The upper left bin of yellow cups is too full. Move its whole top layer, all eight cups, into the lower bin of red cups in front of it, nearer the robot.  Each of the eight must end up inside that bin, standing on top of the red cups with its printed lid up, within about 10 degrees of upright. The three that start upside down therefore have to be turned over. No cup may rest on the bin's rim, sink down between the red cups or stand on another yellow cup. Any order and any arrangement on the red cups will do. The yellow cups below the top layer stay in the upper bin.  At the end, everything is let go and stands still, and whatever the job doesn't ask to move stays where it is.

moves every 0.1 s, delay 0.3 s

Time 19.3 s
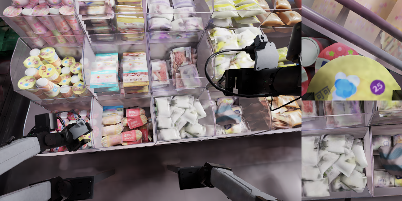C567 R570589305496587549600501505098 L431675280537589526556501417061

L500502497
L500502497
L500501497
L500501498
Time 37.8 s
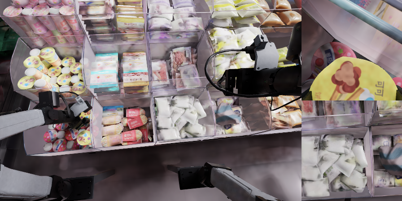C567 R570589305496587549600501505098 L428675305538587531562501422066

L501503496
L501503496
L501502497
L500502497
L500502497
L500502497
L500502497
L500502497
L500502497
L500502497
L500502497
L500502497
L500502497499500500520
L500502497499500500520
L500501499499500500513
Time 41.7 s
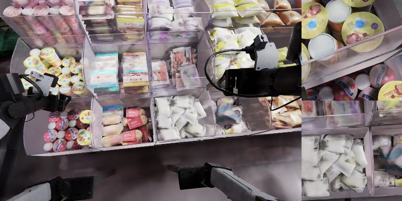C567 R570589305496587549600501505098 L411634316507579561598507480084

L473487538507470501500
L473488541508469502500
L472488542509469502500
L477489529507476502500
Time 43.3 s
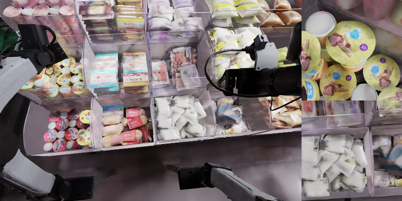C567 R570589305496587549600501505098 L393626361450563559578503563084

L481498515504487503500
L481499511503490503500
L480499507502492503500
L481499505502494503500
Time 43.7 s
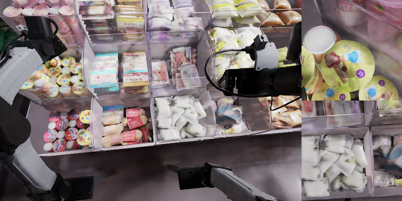C567 R570589305496587549600501505098 L390626367444562555571501571084

L482500504501495503500
L480501504501495504500
L479501505501495504500
L479501505501495503500
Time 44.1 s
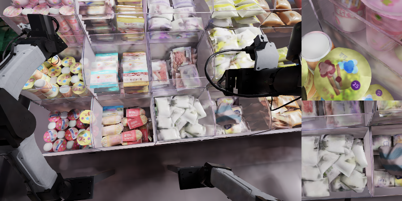C567 R570589305496587549600501505098 L389627370443561554569500573084

L481499504501496503500
L483497502501496503500
L485497500501496503500
L487497501501497503500
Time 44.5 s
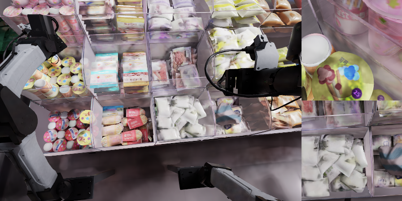C567 R570589305496587549600501505098 L387628372442561554568500574084

L487498500500497503500
L487498500500497503500
L489498500500497503500
L492498499500498503500
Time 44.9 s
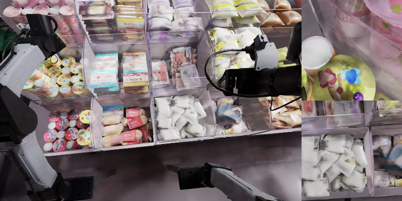C567 R570589305496587549600501505098 L386628372442561554567499574084

L496498500
hold
hold
hold
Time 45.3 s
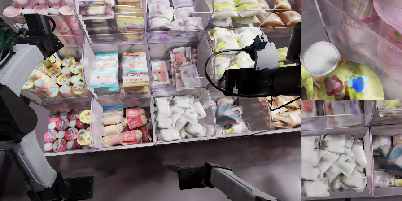C567 R570589305496587549600501505098 L383628372439560552565500576084

hold
L499509500500500500494
L498515499500500500494
L497521497
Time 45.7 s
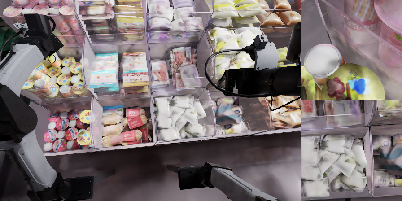C567 R570589305496587549600501505098 L383627372438559552565501576084

L497529493495500499500
L498528494495500499500
L500525494495500499500
L501523495496500499500
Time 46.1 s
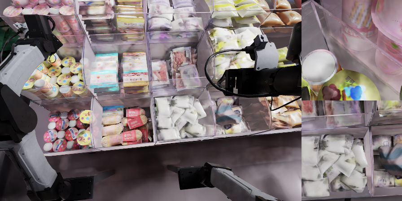C567 R570589305496587549600501505098 L382627374438556555565498576079

L501522495496500499500
L501523495496500499500
L501524494496500499500
L500523494496500499500
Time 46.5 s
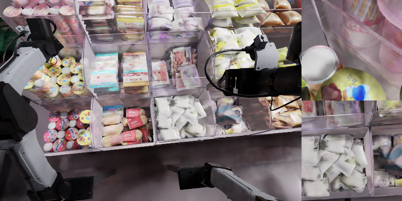C567 R570589305496587549600501505098 L382631374438556554565499576079

L500523494495500499500
L501520494495500499500
L501517494496500499500
L501514494496500499500
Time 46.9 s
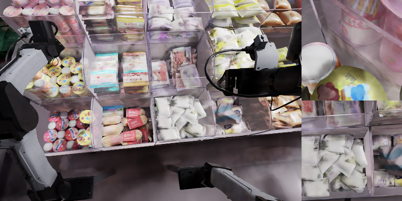C567 R570589305496587549600501505098 L382633374438556554565499576079

L501513494496500499500
L501513494497500499500
L501513494497500499500
L501512494497500499500
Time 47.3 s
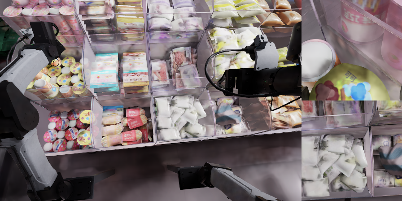C567 R570589305496587549600501505098 L381634374438557554565499576079

L501507497
L500503498
L500502499
hold
hold
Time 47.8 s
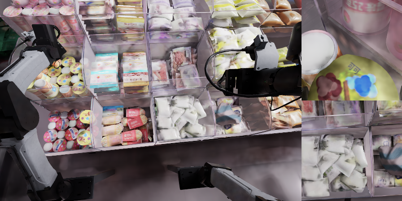C567 R570589305496587549600501505098 L382637373438559552565501576079

hold
L500499500500500500473
L500499500500500500473
L501499501500500500488
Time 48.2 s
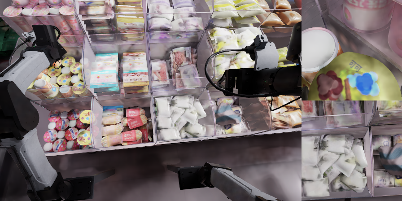C567 R570589305496587549600501505098 L382638373438559552565502576079

L500499500500500500491
L500499501500500500492
L501499501500501500492
L499485498
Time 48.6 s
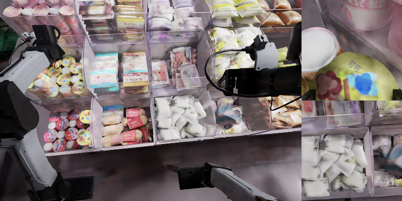C567 R570589305496587549600501505098 L381638373438559552565502576061

L498470495
L497456491501508500490
L496442489503515500490
L498436491504521500490
L501433495506525501490
L508439498505527502490
L515448499503528502490
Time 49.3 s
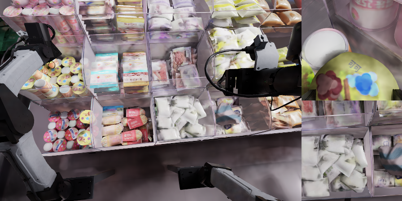C567 R570589305496587549600501505098 L380633369443563553570503572061

L517462501502522501490
L515471501502515501490
L510476501503509501490
L507474500504506501490
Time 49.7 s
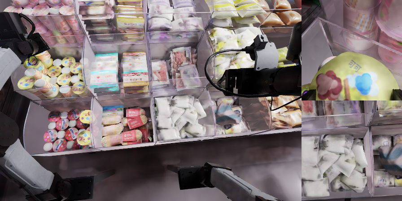C567 R570589305496587549600501505098 L379620368456561566584501555061

L505474499505504502490
L504474499505503502490
L502475499505502502490
L501481499504501501490
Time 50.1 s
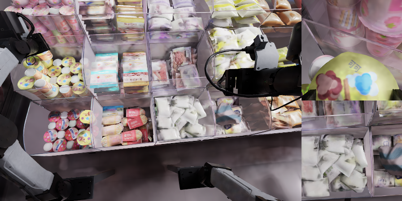C567 R570589305496587549600501505098 L382620369462563568588501548061

L501491500
hold
hold
hold
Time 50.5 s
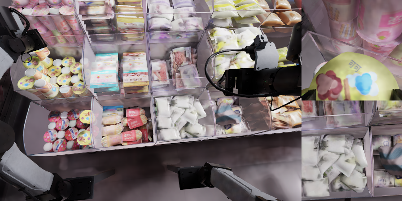C567 R570589305496587549600501505098 L382613368463560571589501546061

L499502501
L500502501
L500502501
L499502501
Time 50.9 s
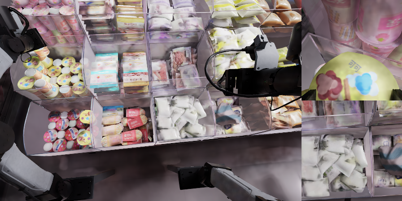C567 R570589305496587549600501505098 L382613368463559571589500546061

L500502501
hold
L500502501
L500501486
L501500471
L501501471
L501491467
L503489463
L504494470
L504494469
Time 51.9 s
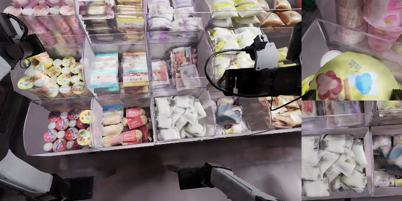C567 R570589305496587549600501505098 L382614362462560571588500547061

L504498464499502500490
L503502470
L503498469
L505501464
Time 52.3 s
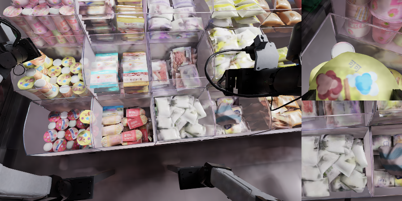C567 R570589305496587549600501505098 L383611352462559572588499547061

L505504470
L504501469499502501490
L505504465
L504507471
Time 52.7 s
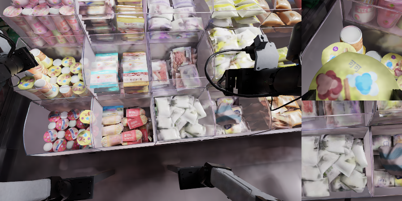C567 R570589305496587549600501505098 L384609340463559572589499546061

L504504469
L505507464
L504509471
L504507469498502500490
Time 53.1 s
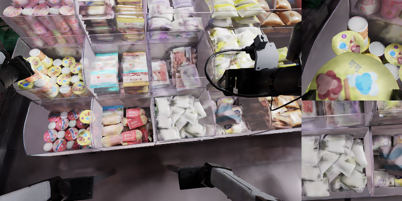C567 R570589305496587549600501505098 L385609332463558573589500546061

L506512464497503499490
L505514470497503499490
L506516471497503500490
L507523468497503499490
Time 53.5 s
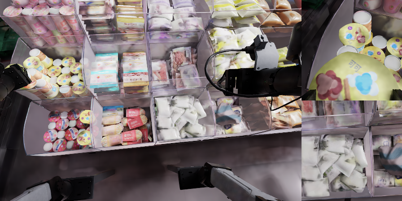C567 R570589305496587549600501505098 L385608322463557573589499546061

L507534465496503499490
L507537469498503500490
L507529482498503500490
L506536487496503499490
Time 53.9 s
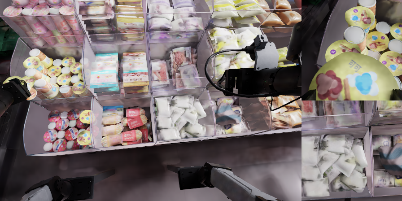C567 R570589305496587549600501505098 L386612311464557573589499545061

L505541491497503499490
L504537491496503499490
L504541492496503498490
L503542496498503499490
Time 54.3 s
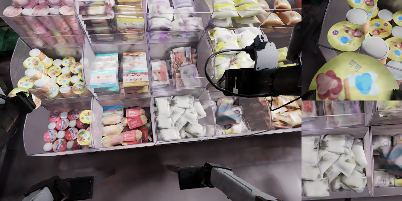C567 R570589305496587549600501505098 L387620305464556575590500543061

L504539495496502498490
L505548494493502497490
L503548496495502499490
L504542495495502498490
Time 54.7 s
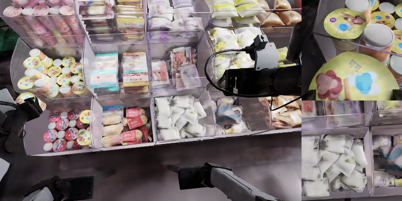C567 R570589305496587549600501505098 L388629304465555576591499542061

L505548492493502497490
L504547495496502498490
L504542494494502498490
L505549492492502497490
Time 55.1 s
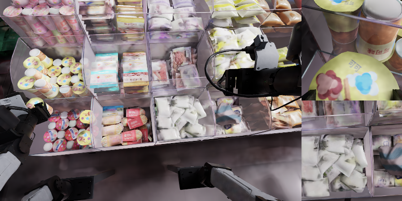C567 R570589305496587549600501505098 L388640305466555576591499541061

L503547496495502498490
L504542494494502498490
L507548493492502497490
L506543499495502498490
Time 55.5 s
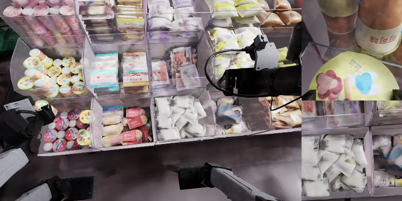C567 R570589305496587549600501505098 L387648306466554577591500540061

L507542497494502498490
L508542494493501497490
L507535497495501498490
L507534498494501498490
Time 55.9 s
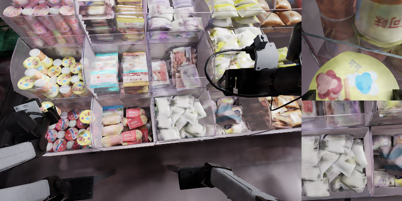C567 R570589305496587549600501505098 L387659308467554577592500540061

L507531498494501498490
L505523501496501498490
L504518502
L503514504
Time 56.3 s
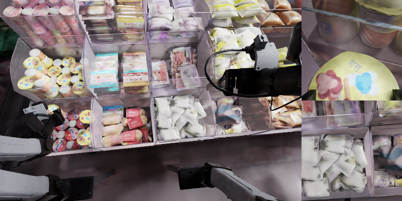C567 R570589305496587549600501505098 L387668308468557576592500539061

L502513506
L503514506
L503514505
L504512503
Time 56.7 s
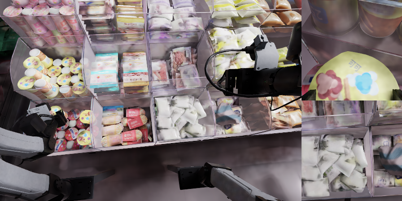C567 R570589305496587549600501505098 L387672308468558575592500539061

L503509502
L504507502
L503506501
L503506501
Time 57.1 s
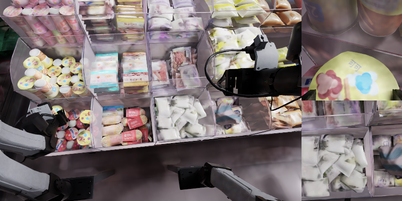C567 R570589305496587549600501505098 L387674309469558575592500539061

L503507501
L503505501
L502504499
L502504498
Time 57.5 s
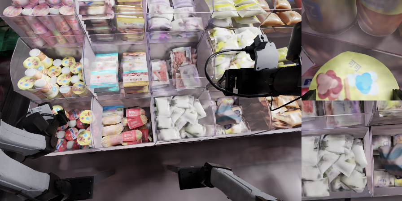C567 R570589305496587549600501505098 L387675310469558575592500539061

L502504498
L502503498
L501503498
L501502498
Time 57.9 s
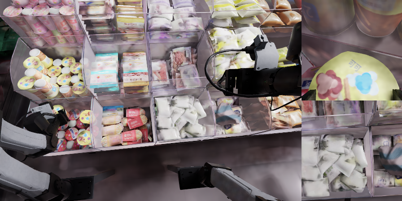C567 R570589305496587549600501505098 L387675310469558575592500538061

L501502498
L501502498
L501502498
L501502498
L501502498
L501502498
L501502498
L501502498
L501502498
L501502498500500500520
L501502498500500500520
L500501499500500500513
L499495502
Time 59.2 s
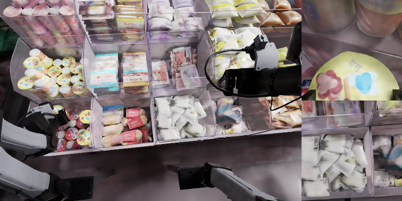C567 R570589305496587549600501505098 L387675310469559575592500539064

L499494503
L498494503
L498490504
L497486505
L497476506
L497468508503500502500
L497455509503499502500
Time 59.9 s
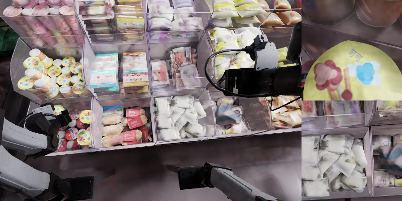C567 R570589305496587549600501505098 L388677309470561573592500539079

L498447509503498501500
L494432515503494501500
L487422522503490500500
L484416521503487500500
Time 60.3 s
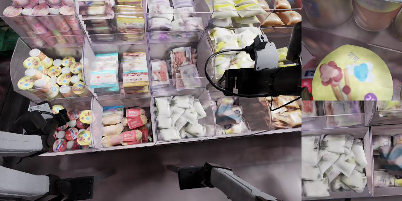C567 R570589305496587549600501505098 L389671307471565570592499539079

L482415517503485500500
L482418518502484499500
L481420522501483499500
L480431534501483499500
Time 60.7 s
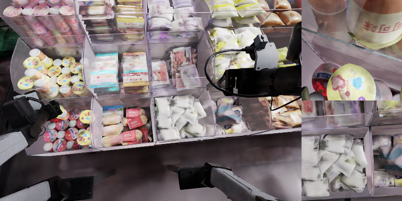C567 R570589305496587549600501505098 L389652309469571563589499545079

L479444544501483499500
L481469547499485498500
L483483545498487498500
L487488532500490499500
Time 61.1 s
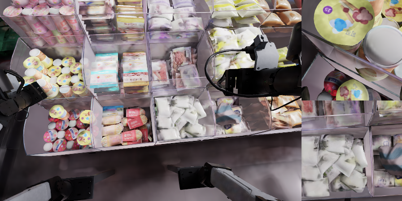C567 R570589305496587549600501505098 L385630316463575554582499558079

L488488533500491500500
L488488536499491500500
L489489532500493500500
L490493533500492500500
